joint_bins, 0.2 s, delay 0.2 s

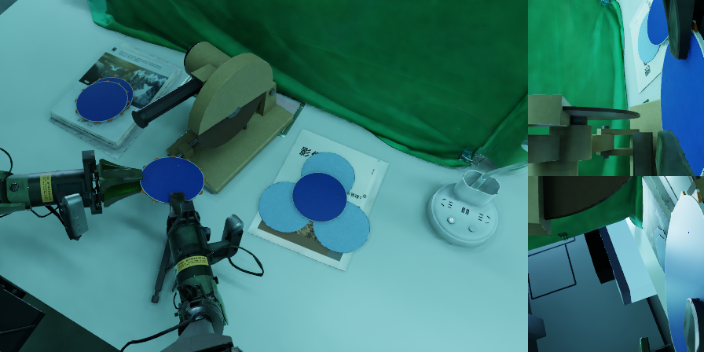R joints 45 106 -33 -4 -59 106, 313 28 132, 66 72 -19, -32 4 -95, 3. L joints -17 85 -19 39 -52 64, 300 110 150, 68 -69 -24, -31 2 -95, 25. Camera 106 -265 829, 41 23 -88, 50 -87 1

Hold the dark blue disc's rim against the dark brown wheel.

134 121 137 151 127 111 0 101 104 107 128 200 52 143
